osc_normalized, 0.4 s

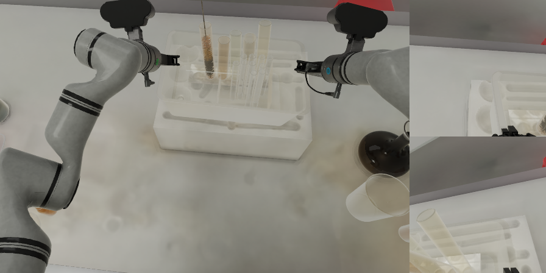R 635 -163 290, 60 21 -77, 1 -97 -25, 3. L 634 180 288, 63 -7 -78, 0 -100 9, 4. Camera 149 17 860, 44 7 -90, 11 -99 -2

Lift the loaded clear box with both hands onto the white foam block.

[0.019, -0.003, -0.142, 0.000, -0.006, -0.015, 1.00, 0.023, -0.008, -0.142, 0.000, 0.000, 0.000, 1.00]
